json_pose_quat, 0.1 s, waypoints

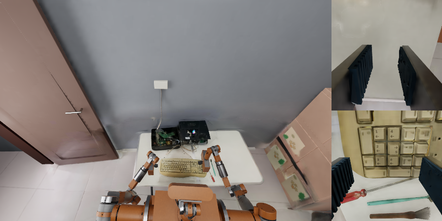R 449 -234 91, -1 -1 -100, 100 -2 -1, 60. L 401 229 101, 0 1 -100, -100 -8 0, 25. Camera -105 76 1374, 70 3 -71, 5 -100 0
{"right": {"position": [0.449, -0.234, 0.091], "rotation": [0.000, -0.713, -0.701, 0.004], "gripper": 0.060}, "left": {"position": [0.401, 0.229, 0.101], "rotation": [0.003, -0.736, 0.677, 0.006], "gripper": 0.025}}

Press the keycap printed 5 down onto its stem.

{"right": {"position": [0.452, -0.236, 0.098], "rotation": [0.003, -0.714, -0.700, 0.001], "gripper": 0.066}, "left": {"position": [0.402, 0.228, 0.101], "rotation": [0.003, -0.735, 0.678, 0.005], "gripper": 0.024}}
